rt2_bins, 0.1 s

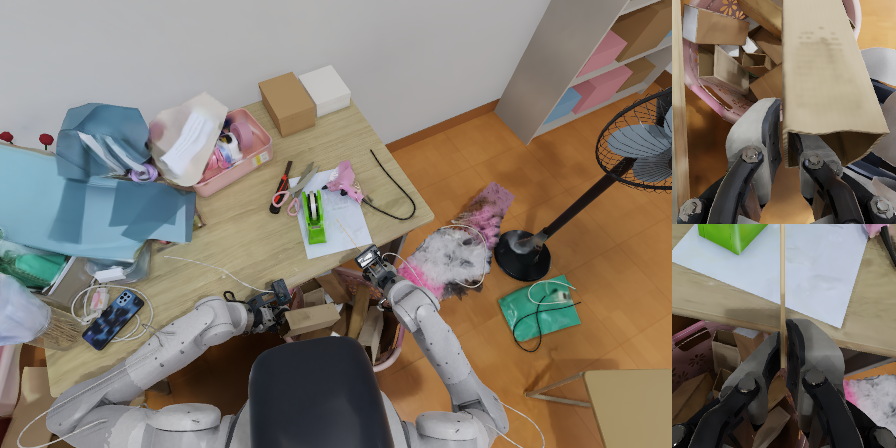R 479 -107 839, 75 49 -44, 61 -78 15, 2. L 308 122 793, 25 -62 -75, -87 -47 10, 3. Camera 48 -29 1874, 47 1 -89, 3 -100 0

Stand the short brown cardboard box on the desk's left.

0 129 135 134 133 119 135 255 127 138 143 125 131 123 254
